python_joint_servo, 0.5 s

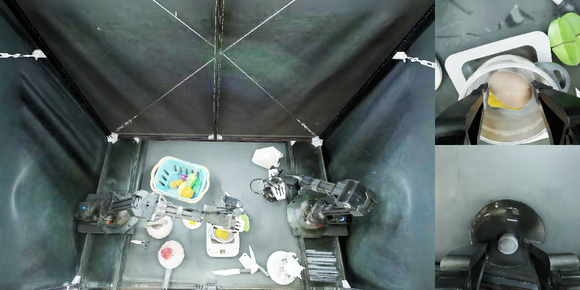R joints -39 -11 56 1 47 -49, 127 -312 31, -1 -2 -100, 99 17 -2, 43. L joints -8 39 -28 5 79 -88, -58 -54 77, 9 -3 -100, -20 -98 1, 51. Camera -209 9 1242, 44 -2 -90, 1 -100 3
right.servo_j([-0.687, -0.198, 0.971, 0.023, 0.812, -0.856])
right.gripper.move(0.043)
left.servo_j([-0.133, 0.672, -0.495, 0.094, 1.380, -1.535])
left.gripper.move(0.051)

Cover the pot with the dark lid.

right.gripper.move(0.007)
left.servo_j([-0.132, 0.680, -0.509, 0.093, 1.399, -1.533])
left.gripper.move(0.066)
